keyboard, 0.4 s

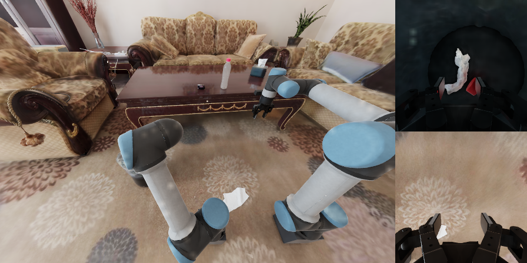R 434 496 711, 0 100 0, 98 0 18, 60. L -369 891 533, 13 98 -15, -98 15 14, 48. Camera 970, 1 67 74, 100 -2 0

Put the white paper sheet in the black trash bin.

L> r107
